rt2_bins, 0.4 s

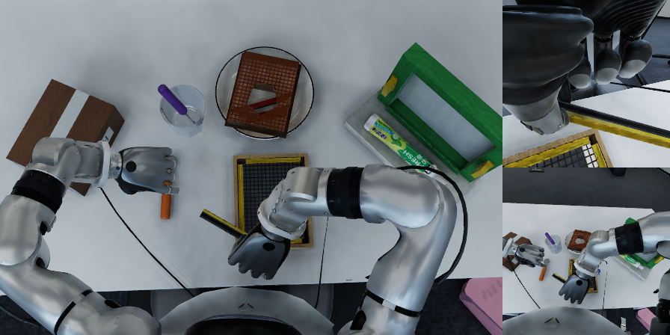R 151 -26 87, 22 -10 -97, 88 -40 24, 13, tips 8 -79 134, 6 -106 134, 13 -74 87, 27 -78 83, 40 -81 75. L 254 161 59, 0 1 -100, 1 -100 -1, 30, tips -5 74 134, -6 117 133, 5 79 82, 19 82 79, 34 82 75. Camera 61 -6 947, 25 1 -97, 4 -100 0

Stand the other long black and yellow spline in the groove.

0 143 115 138 88 90 65 255 128 128 128 128 128 128 128 128 128 128 128 128 128 128 128 128 128 128 128 128 128 153 128 128 128 128 128 128 128 128 128 128 128 128 128 128 128
